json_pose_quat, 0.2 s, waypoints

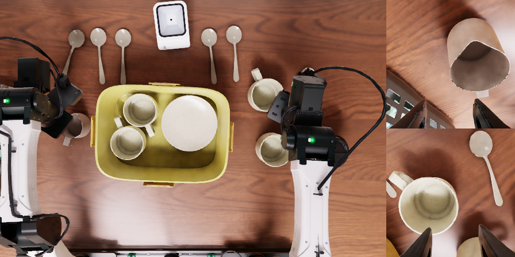R 465 -295 164, 29 -12 -95, -42 -91 -1, 38. L 414 288 122, -20 14 -97, -59 -81 1, 38. Camera 458 -52 1018, -7 -1 -100, 1 -100 1
{"right": {"position": [0.465, -0.295, 0.164], "rotation": [0.030, 0.964, -0.214, 0.158], "gripper": 0.038}, "left": {"position": [0.414, 0.288, 0.122], "rotation": [0.035, -0.944, 0.306, 0.116], "gripper": 0.038}}

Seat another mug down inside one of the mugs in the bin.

{"right": {"position": [0.463, -0.301, 0.117], "rotation": [0.033, 0.964, -0.212, 0.160]}, "left": {"position": [0.414, 0.288, 0.121], "rotation": [0.036, -0.945, 0.306, 0.113], "gripper": 0.037}}
